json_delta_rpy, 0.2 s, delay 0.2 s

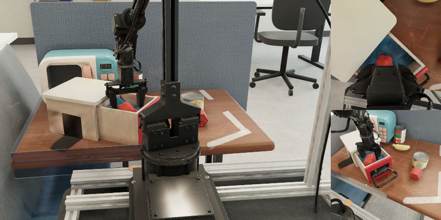R 249 73 86, 4 1 -100, 24 -97 0, 53. Camera -523 65 379, 92 -10 -38, -11 -99 0

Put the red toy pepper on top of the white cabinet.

{"arm": {"position": {"x": 0.3, "y": 0.4, "z": -2.1}, "rotation": {"roll": 0.0, "pitch": -0.1, "yaw": 0.0}, "grip": 0.49}}
